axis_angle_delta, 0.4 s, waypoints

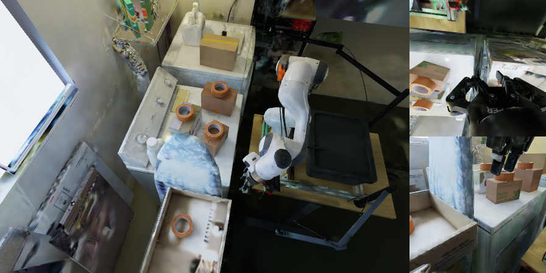R 190 446 227, 29 1 -96, -9 100 -1, 52. Camera 277 834 1257, 13 -50 -85, -97 -24 -1

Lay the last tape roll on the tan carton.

position: 6.1 12.6 -1.3; rotation: 0.09 0.01 -1.00 27.7; gripper: 5.2
